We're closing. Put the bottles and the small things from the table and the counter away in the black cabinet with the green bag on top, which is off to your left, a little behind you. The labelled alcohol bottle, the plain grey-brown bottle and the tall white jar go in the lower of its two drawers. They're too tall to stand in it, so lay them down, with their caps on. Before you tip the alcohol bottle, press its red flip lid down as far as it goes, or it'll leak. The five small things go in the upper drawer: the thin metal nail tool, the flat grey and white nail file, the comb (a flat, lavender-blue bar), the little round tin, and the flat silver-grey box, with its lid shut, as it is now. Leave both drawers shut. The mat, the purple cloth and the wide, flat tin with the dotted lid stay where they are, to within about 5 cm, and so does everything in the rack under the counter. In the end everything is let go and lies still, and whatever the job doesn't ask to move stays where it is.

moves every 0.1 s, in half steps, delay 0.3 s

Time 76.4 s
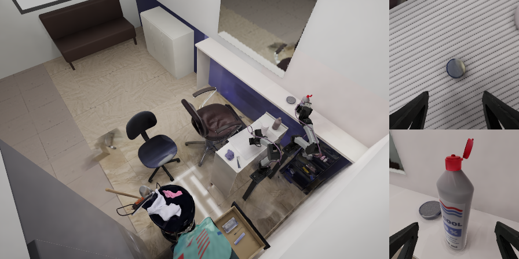C556 R765887582545515588589500455089 L647958524495589545599500511061

L494534545510500502500
L496522533510500502500
L497514526507500501500
L497506521507500501500
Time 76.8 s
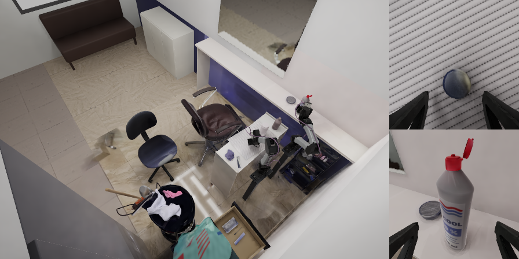C556 R765887582545515588589500455089 L647969528495590543599500511061

L498506514
L499504512
L500504509
L499506507
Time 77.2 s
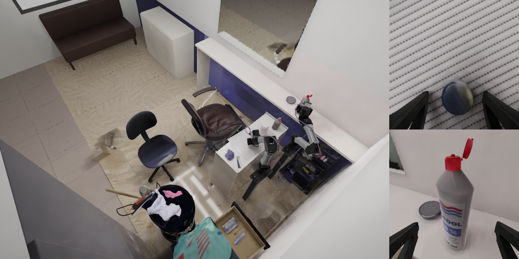C556 R765887582545515588589500455089 L647970530495589545599500511061

L499506507
L498506505
L500502504
hold
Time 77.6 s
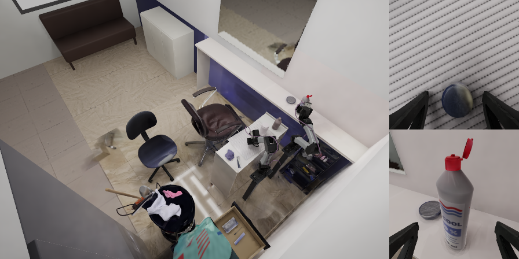C556 R765887582545515588589500454089 L647970531495589546599500511061

hold
L500500500500500500460
L500500500500500500460
L500500500500500500460
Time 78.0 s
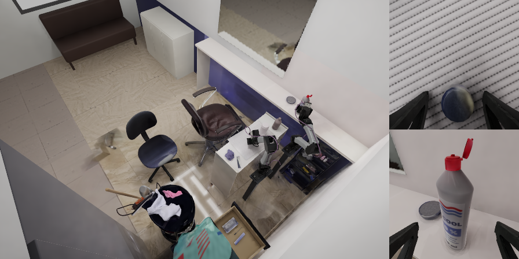C556 R765887582545515588589500454089 L646970532495589546599500511061

L500500500500500500471
L500500500500500500471
L500500500500500500471
hold
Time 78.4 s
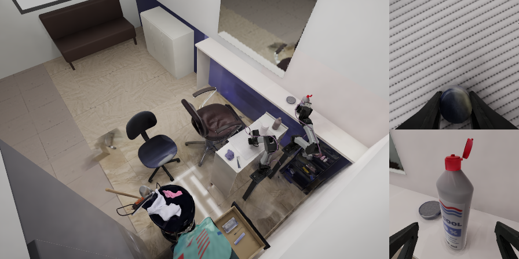C556 R765887582545515588589500454089 L646970532495589546599500511030

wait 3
L500488500
L500476500
L484444490496496500490
L468412484496490500490
L428400461491478500490
L393414429482466500490
L374452387467456496490
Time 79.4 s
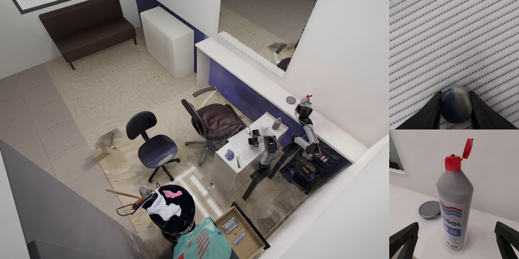C556 R765887582545515588589500454089 L646966531495589544599500512030

L374478363461456492490
L385488349459454488490
L392488345463454487490
L404482344468454484490
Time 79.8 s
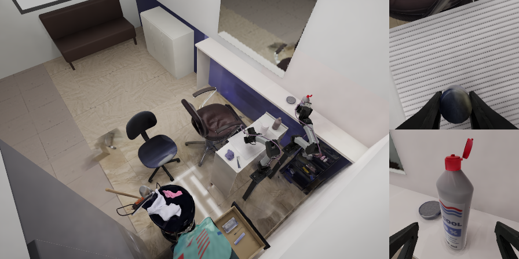C556 R765887582545515588589500454089 L625955521485592535593501536030

L412480340473454484490
L424482334474452481490
L432484333476452478490
L444486330480452476490
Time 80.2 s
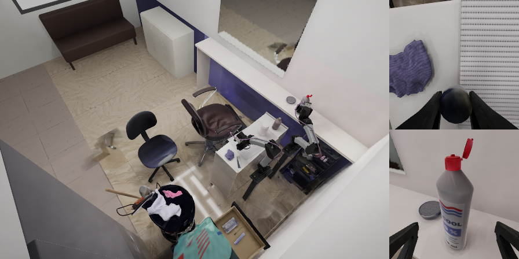C556 R765887582545515588589500454089 L605954497484597515578503563030

L452488328484452475490
L463488327488452475490
L468488329493452475490
L475490330499454478490
